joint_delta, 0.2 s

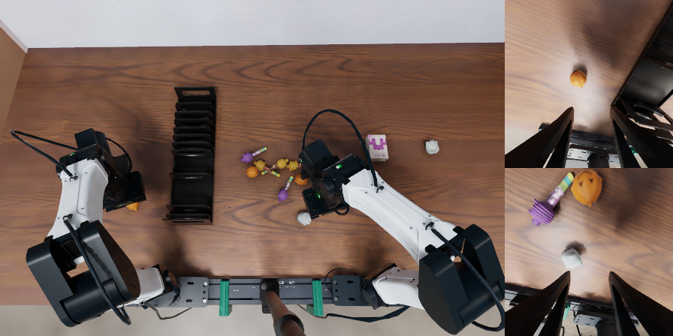R joints 31 87 52 -56 -1 14, 204 -131 84, -1 0 -100, 28 -96 0, 49. L joints 25 89 55 -58 1 6, 223 349 96, -2 -1 -100, 30 -95 0, 48. Camera 19 36 899, 34 1 -94, 0 -100 -1

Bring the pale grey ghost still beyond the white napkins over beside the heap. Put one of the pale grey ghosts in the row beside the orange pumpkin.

R339493570441504320501 L328404533409507322499
